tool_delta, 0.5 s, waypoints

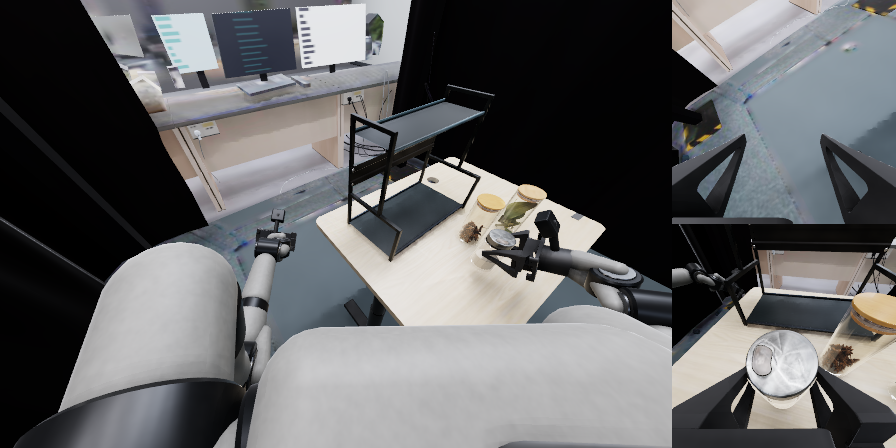R 379 426 331, -68 38 63, 68 1 73, 57. L -231 613 533, -15 65 74, 98 22 1, 89. Base. Camera 536, -1 71 70, 100 2 0

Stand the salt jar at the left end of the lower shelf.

R566473674518498493460 B500500500
